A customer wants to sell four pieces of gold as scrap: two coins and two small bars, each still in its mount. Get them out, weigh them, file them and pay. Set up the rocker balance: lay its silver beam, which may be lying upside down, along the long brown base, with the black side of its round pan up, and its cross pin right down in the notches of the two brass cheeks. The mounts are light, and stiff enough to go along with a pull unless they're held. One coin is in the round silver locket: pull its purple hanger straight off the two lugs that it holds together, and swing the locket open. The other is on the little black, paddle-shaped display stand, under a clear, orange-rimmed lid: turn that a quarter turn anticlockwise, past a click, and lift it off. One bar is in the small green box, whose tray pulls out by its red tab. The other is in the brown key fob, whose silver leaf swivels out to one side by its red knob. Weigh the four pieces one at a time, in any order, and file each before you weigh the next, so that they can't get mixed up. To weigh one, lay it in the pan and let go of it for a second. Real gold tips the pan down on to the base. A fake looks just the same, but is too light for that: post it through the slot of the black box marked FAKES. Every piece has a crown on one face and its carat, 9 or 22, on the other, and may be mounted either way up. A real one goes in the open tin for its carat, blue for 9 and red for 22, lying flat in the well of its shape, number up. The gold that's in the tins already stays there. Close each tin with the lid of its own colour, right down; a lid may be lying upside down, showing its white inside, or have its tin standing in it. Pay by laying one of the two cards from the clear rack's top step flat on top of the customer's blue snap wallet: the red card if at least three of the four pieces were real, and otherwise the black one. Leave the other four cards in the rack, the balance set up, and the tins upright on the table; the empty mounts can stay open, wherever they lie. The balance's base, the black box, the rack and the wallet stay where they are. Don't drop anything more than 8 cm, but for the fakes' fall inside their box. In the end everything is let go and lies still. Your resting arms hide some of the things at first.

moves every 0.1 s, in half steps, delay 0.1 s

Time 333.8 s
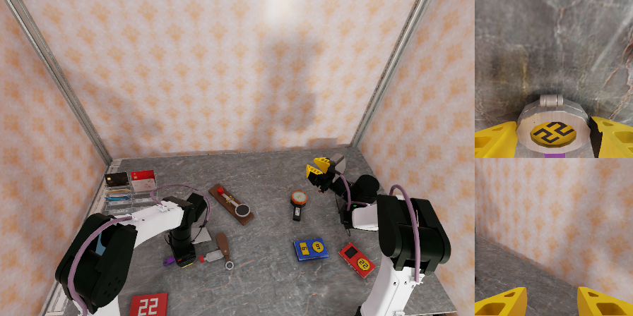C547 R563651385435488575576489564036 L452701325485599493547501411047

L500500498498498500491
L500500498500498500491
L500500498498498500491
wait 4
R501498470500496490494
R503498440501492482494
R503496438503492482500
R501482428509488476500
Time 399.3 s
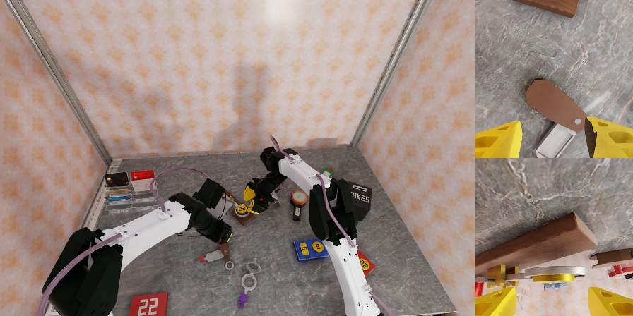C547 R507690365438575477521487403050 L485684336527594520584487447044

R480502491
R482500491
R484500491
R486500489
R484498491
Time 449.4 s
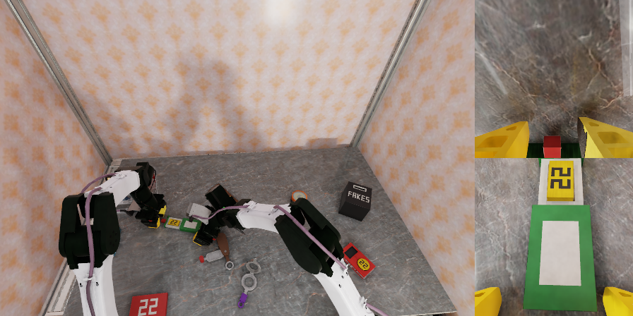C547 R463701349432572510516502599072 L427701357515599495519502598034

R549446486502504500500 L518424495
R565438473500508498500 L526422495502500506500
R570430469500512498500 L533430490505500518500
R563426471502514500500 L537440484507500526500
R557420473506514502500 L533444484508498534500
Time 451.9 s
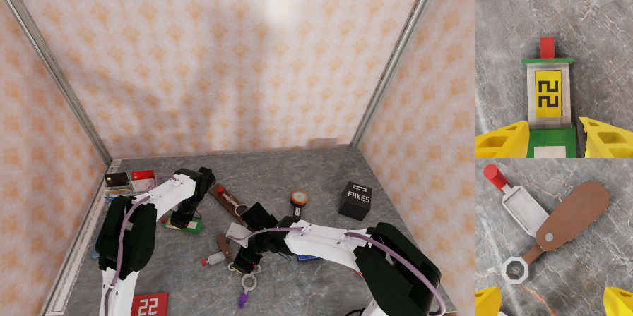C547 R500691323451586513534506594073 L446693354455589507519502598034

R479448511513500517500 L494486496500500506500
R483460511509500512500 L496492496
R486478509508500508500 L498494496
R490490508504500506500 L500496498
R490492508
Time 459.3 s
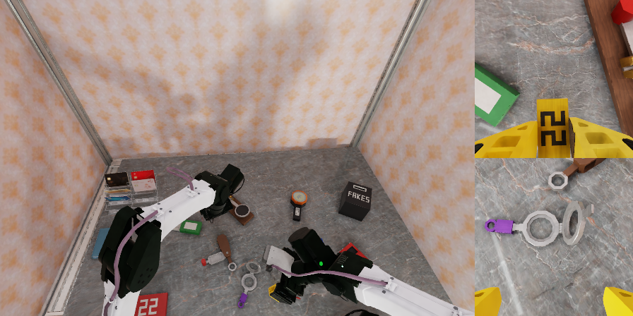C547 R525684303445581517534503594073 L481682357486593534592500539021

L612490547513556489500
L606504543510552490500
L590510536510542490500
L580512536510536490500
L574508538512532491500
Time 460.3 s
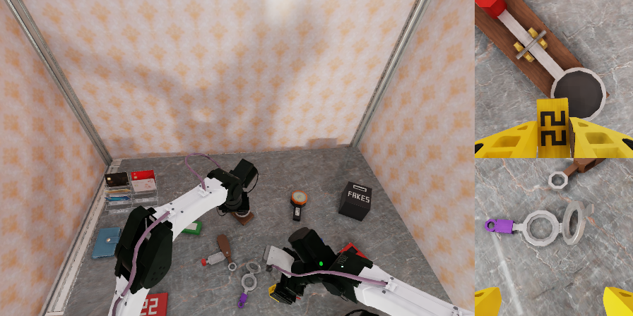C547 R525684303445581517534503594073 L497682359505594534600495499021

L544518536514506491500
L542522534514504491500
L541520532512504493500
L537522528512502493500
L535522526510502494500
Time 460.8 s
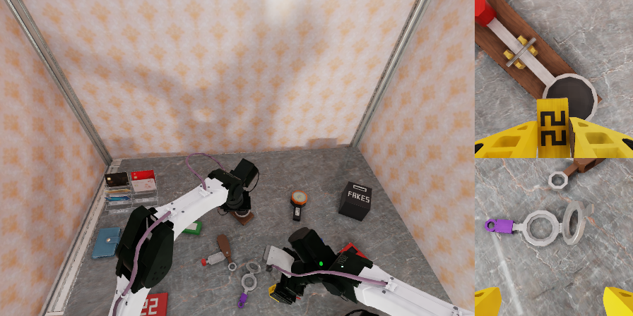C547 R525684303445581517534503594073 L499683361507593536600493498021

L533522524510502494500
L533520524510502494500
L533520524510502494500
L529518521508502496500
L521508517508502496500
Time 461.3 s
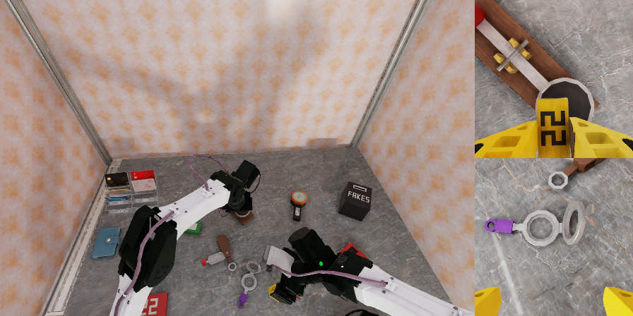C547 R525684303445581517534503594073 L501686362508593536600493496021

L513494517508500496500
L507482516508498496500
L503484512506498498500
L500486508
L500486506
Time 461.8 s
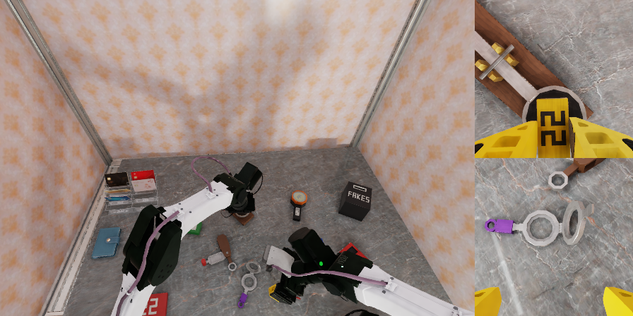C547 R525684303445581517534503594073 L503687363510592538600491496021

L498490506
L498490504
L498492502
L496496500
L498498500
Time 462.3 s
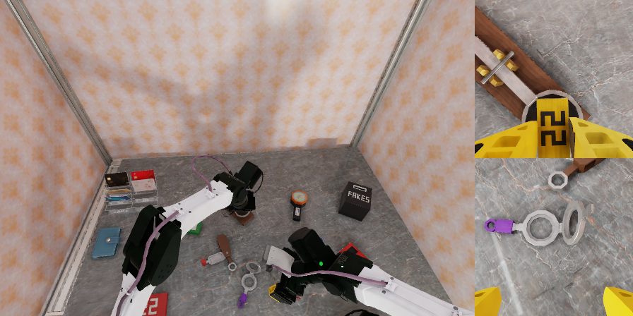C547 R525684303445581517534503594073 L503686364510591540600491496021

L498498498
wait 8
L500506494502502500500
L500512492504502500500
L502518490506502500500
L502520490508502498500
L504506498510502496500
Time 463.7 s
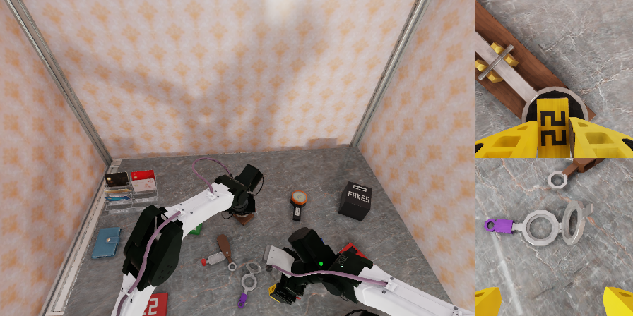C547 R525684303445582517534503594073 L503690362508592539600493495021

L504498504510502494500
L506492508510500494500
L504490506508500494500
L502494504508500496500
L500500502506500496500
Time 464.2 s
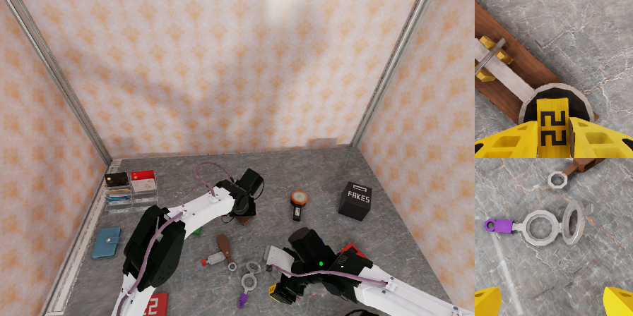C547 R525684303445582517534503594073 L504691363509591541600492495021

L500500500506500496500
L500496500504502496500
L500494500
L500492500
L500492500
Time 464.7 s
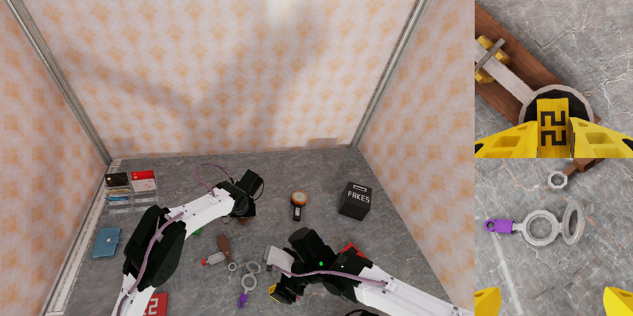C547 R525684303445582517534503594073 L504692363509591541600492495021

L500492500
L500492500
L500492500
L500494500
hold
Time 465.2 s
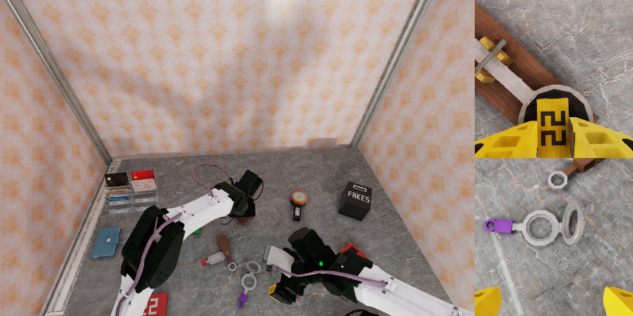C547 R525684303445582517534503594073 L504691363510590543599491495021

hold
hold
hold
L500502500500500500514
L500502500500500500512
L500502500500500500508
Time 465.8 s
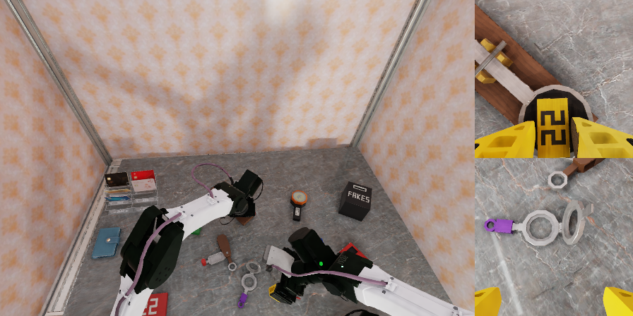C547 R525684303445582517534503594073 L504691363511589543599491495033

hold
hold
hold
L500486498
L500472498
L500460500
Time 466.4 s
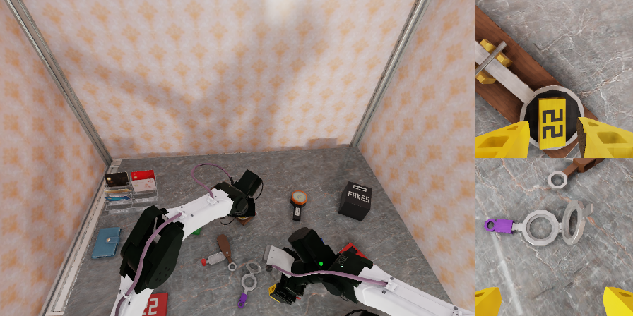C547 R525684303445582517534503594073 L504691363511589544599491495033

L500454498
L500460500
L500470500
L498480498
L498486498
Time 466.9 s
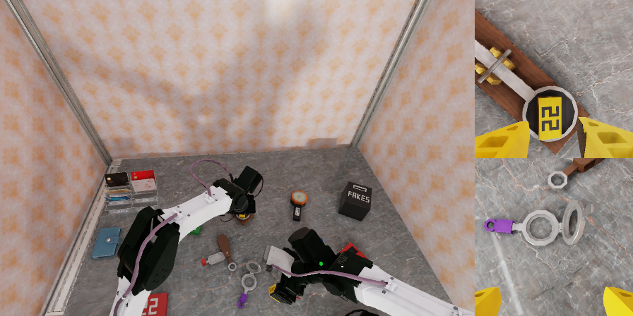C547 R525684303445582517534503594073 L504687363511589544599490495033

L500486498
L500486500
L502488500
L500494500
hold
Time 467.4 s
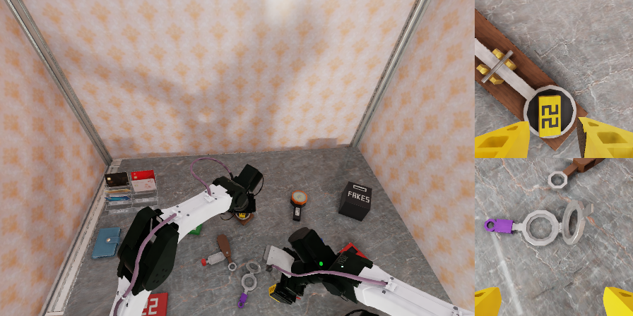C547 R525684303445582517534503594073 L504685363511589544599491495033

hold
hold
hold
hold
R493480518496512500463 L479492513500498500500
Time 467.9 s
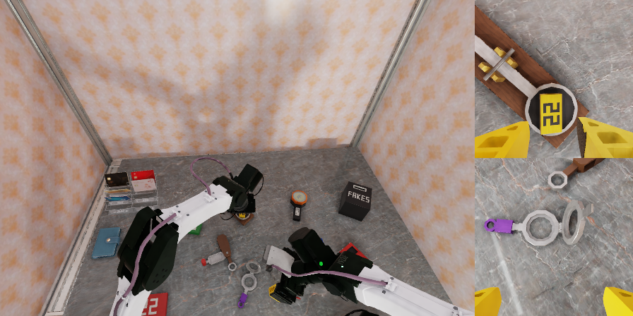C547 R525684303445582517534503594073 L504685362510590543599491495033

R486462535492522498463 L455484524
R480448551490530496480 L432482533498496502500
R473440563490536496500 L414478542498494502500
R477450559490536496500 L412480540
R481462555486538493500 L418488536496498500500
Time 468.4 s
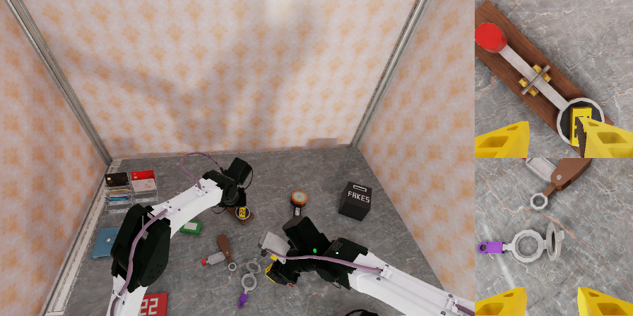C547 R522676311449583523547505588036 L492682369507590544600493499033

R483470553486538493500 L424494532496500500500
R481472555486538493500 L424500532494500500500
R479474559486542493500 L422504534
R477476565486544491500 L420506536496500500500
R481482555488538493500 L439510529
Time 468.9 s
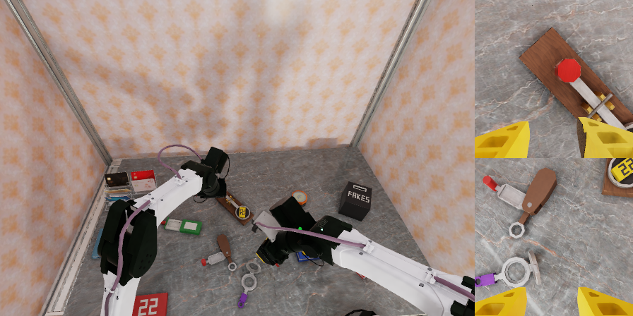C547 R517671322457586526565509575036 L475681377504590543600494502033

R479488559488542491500 L445516525496502500500
R479494565486546491500 L451522524494504500500
R472498577484550491500 L455528524494502500500
R472504579484554491500 L459536522494502500500
R476514577484556489500 L475542511492502500500
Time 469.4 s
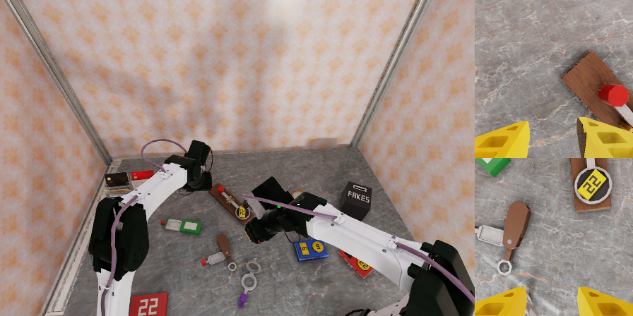C547 R512669335468590529582511556036 L464679382503590544600495504033

R480524577484556489500 L490546504490502500500
R484534575483556487500 L500546500490504498500
R489544572483558487500 L502546500490502498500
R491552568483556487500 L500546500490502498500
R499556560485554487500 L500546500490500500500
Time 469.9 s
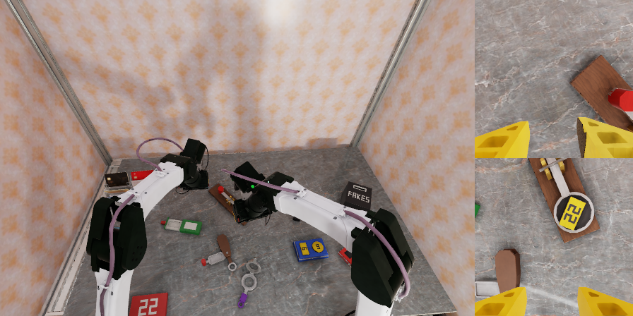C547 R505674349481594529595511528036 L463679383503590544600495503033

R506548548486544489500 L498542500492500500500
R510544541490538490500 L498528500
R510538535492532490500 L498510502
R509538530492528490500
R509538526492524490500
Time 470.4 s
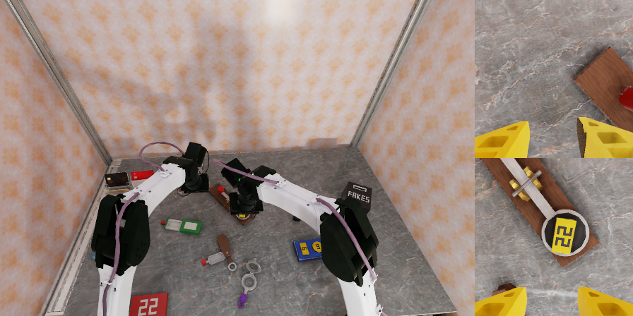C547 R503681356489596527599509509036 L463685382503592540600495503033

R513532523492520492500
R515530519494518492500
R513528519494518492500
R511530519494516492500
R509534520494516490500
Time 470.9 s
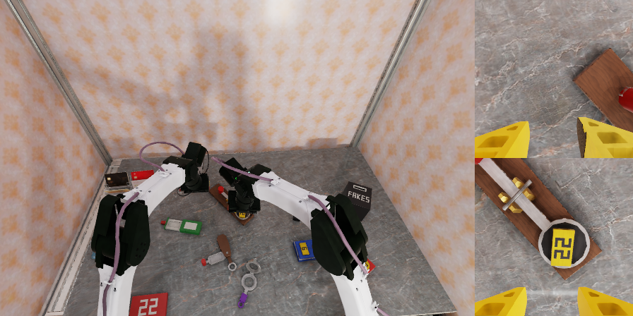C547 R502683358491596525600509501036 L463685383504591540600495503033

R513534517494514490500
R513528515496512490500
R516522511496510492500
R516518511496508492500
R514518511496508492500 L498502496
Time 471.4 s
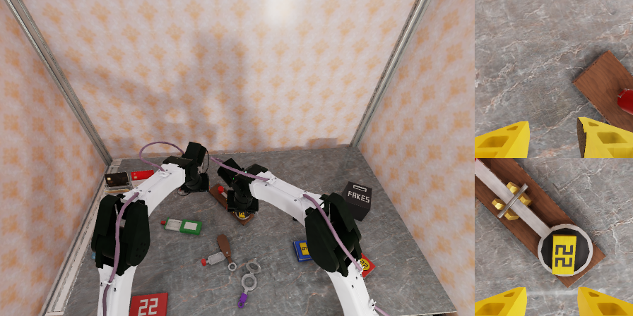C547 R502685359493597525600508498036 L463684383504591541600495503033

R514518509496508492500 L498502496
R514518507496506494500
R512512501498504494500
R506504500
hold
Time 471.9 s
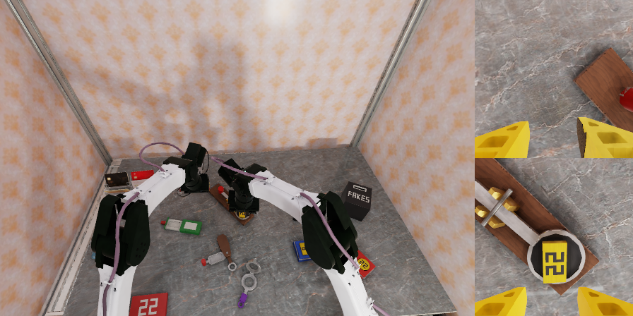C547 R504688360497597524600505494036 L463685382504591540600495503033

hold
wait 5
R498512504
R498524508
R498524508
R498530508
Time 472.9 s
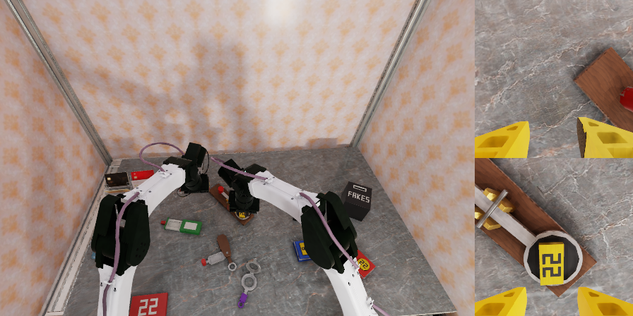C547 R504689360498597523600503494036 L463685382504591540600495503033

R497528512
R497526512
R500528510
R502530510
R504530508
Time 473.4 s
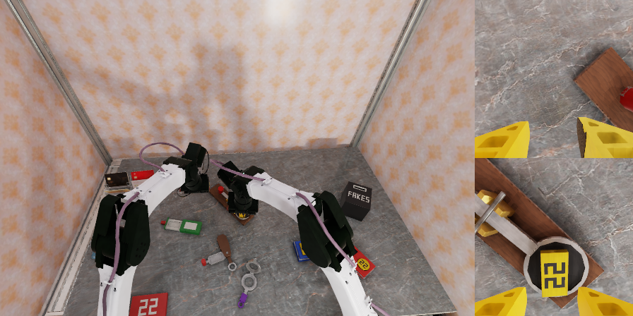C547 R503692362498597524600504494036 L463685382504591540600495503033

R506532506
R506534506
R506530504
R506526502
R508522500
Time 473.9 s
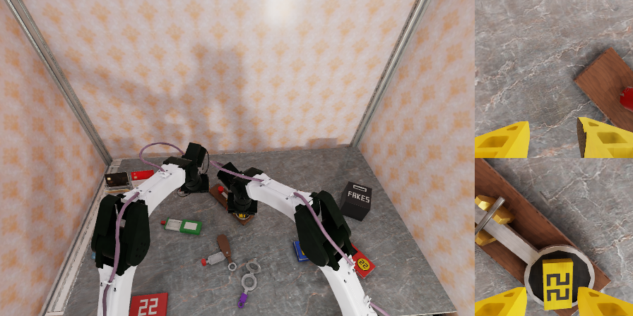C547 R503694362497597524600504494036 L463685382504591540600495503033

R508518500
R508514500
R502506502
hold
hold
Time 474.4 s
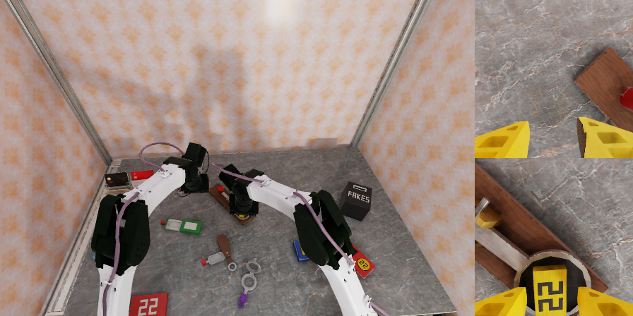C547 R504696363498597524600504493036 L463685382504591540600495503033

hold
R500502496
hold
hold
hold
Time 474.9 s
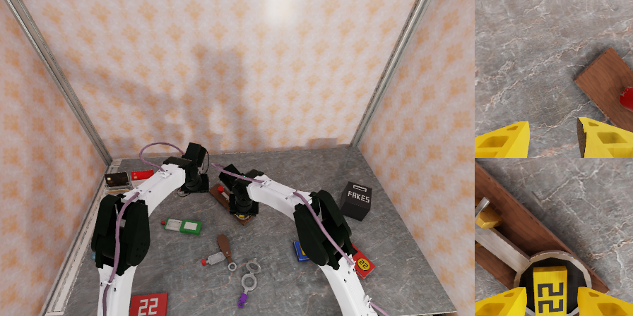C547 R504696363498597524600504494036 L463685382504591540600495503033

hold
R498500498498500500480
R498500498498500500480
R498500498498500500489
R498500500500500500494
R498500500500500500494
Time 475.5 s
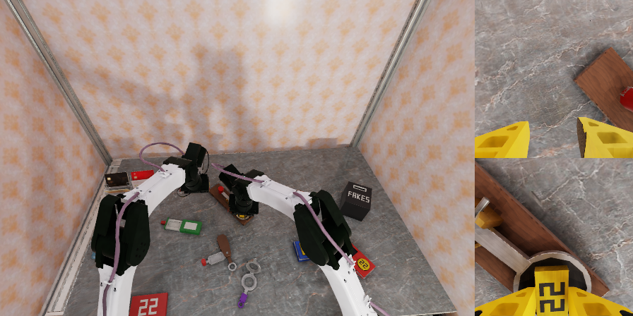C547 R504696363498597524600504494022 L463685382504591540600495503033

R498500500500500500495
R498498500500500500505
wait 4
R498492502
R498486502
R498476502
R500468502
R500462500
R502460498
R512444499
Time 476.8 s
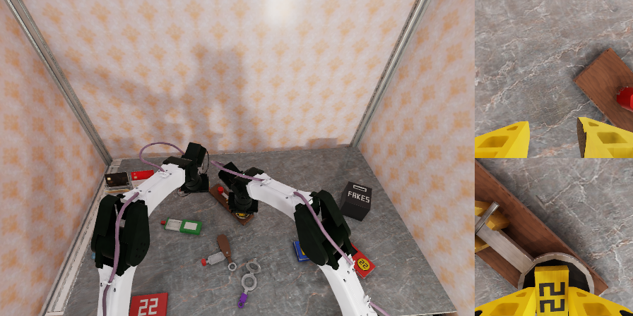C547 R504694363498597524600504494022 L463685382504591540600495503033

R524428501500504502500
R550426504500510502500
R578428508500518502500
R592428508502522502500
R606426499502524502500
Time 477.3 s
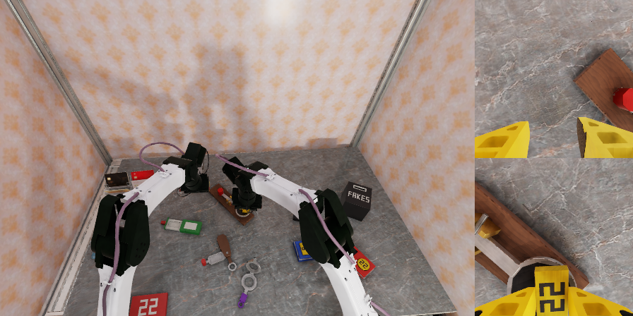C547 R511690366500598521599503488022 L463685382504591540600495503033

R605432491502522502500
R599438489502522502500
R597444485504524502500
R595448481504524504500
R597448477504526504500
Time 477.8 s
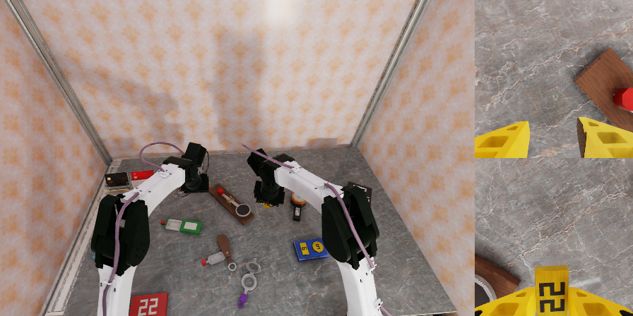C547 R531686365505598518597500474022 L463685382504591540600495503033

R593448478506526504500
R591450476508526504500
R589456472508526504500
R588460468508526506500
R586462468510528506500
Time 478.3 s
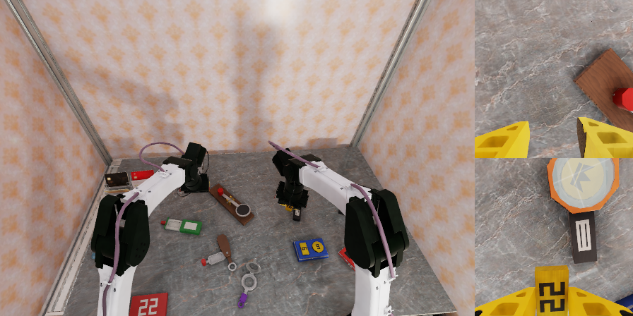C547 R550684360508599514591498459022 L463685382504591540600495503033

R584462466510528504500
R580466464510528504500
R578468460512528505500
R578474454510528504500
R575476450510528504500
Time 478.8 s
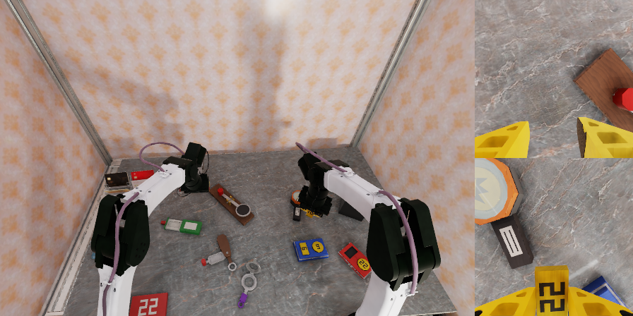C547 R567683352510599511583498444022 L463685382504591540600495503033

R571480447510528502500
R569484445510528502500
R565488443512528503500
R563490439512530503500
R559494439510530500500
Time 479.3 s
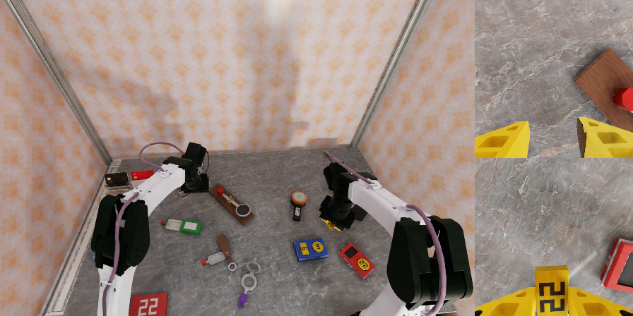C547 R581684340512599508572497431022 L463685382504591540600495503033

R551496438510528500500
R545500442510526500500
R539502448510524500500
R526496467512518499500
R517498477512514499500
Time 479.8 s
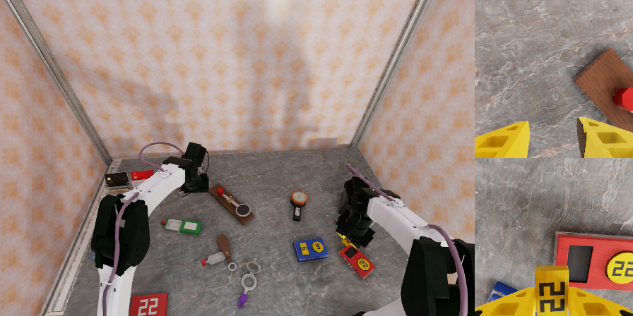C547 R590687329513599505561496421022 L463685382504591540600495503033

R513500479512512499500
R517502477510514498500
R517500477510512498500
R513496483510512498500
R509498488512508499500
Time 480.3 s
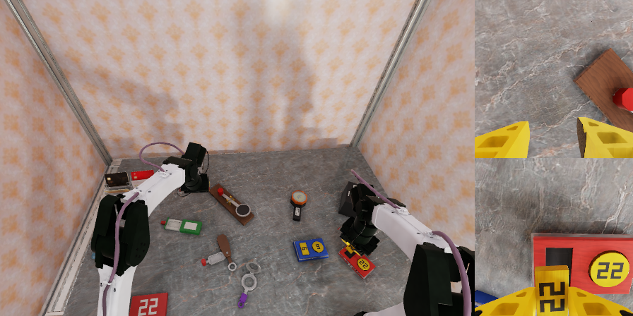C547 R592690325513599504558496418022 L463685382504591540600495503033

R506500494512506499500
R504504496510506498500
R504504498510506498500
R504500498510506498500
R502498496508506498500
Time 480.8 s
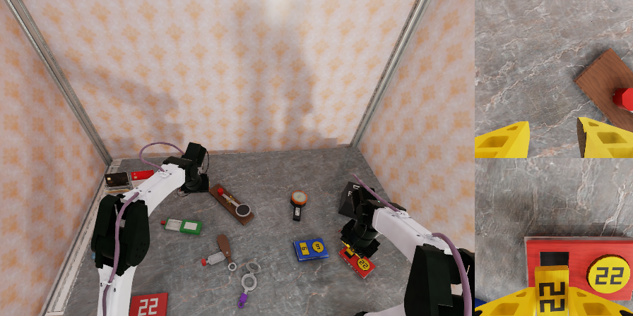C547 R593692325513599506557497418022 L463685382504591540600495503033

R502496494508506498500
R502496494508506498500
R502496492506504498500
R502494494506504498500
R502490496506504498500
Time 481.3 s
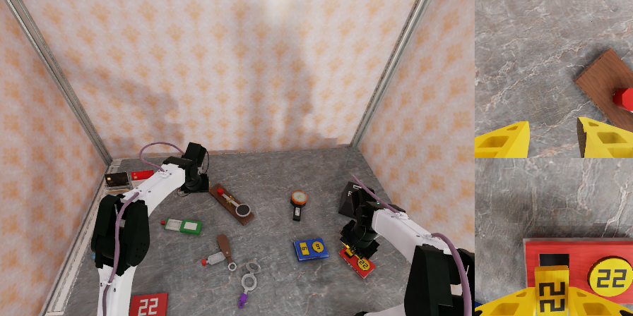C547 R593693325513599506556498417022 L463685382504591540600495503033

R504490500506504498500
R504494500
hold
hold
hold
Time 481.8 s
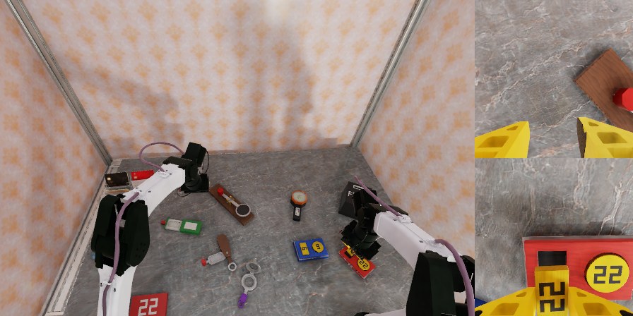C547 R593692324514599509555500416022 L463685382504591540600495503033

hold
R502506500
R502512502500500498500
R502514502
R502516504
R504516506
R504518504
R502520504
